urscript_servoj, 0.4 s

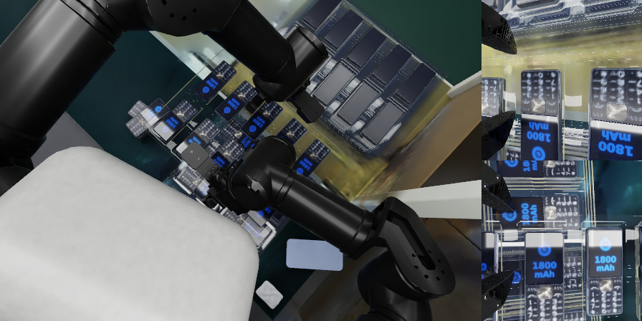R joints -70 -15 101 -113 -93 68 -33, 202 59 66, 0 22 -98, 100 0 0, 79. L joints -101 5 -141 -79 69 49 -28, 465 151 65, 0 20 -98, -100 0 0, 79. Camera 183 -34 891, 13 12 -99, 69 -73 0
servoj([-1.2149, -0.2598, 1.7547, -1.9770, -1.6229, 1.1842, -0.5697]) # right
rq_move(38) # right
servoj([-1.7611, 0.0889, -2.4628, -1.3713, 1.2085, 0.8522, -0.4958]) # left
rq_move(38) # left

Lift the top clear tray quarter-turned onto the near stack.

servoj([-1.2542, -0.2622, 1.7110, -2.0090, -1.7407, 1.2166, -0.6390]) # right
rq_move(151) # right
servoj([-1.7974, 0.1518, -2.3751, -1.4474, 1.1410, 0.9372, -0.5338]) # left
rq_move(151) # left
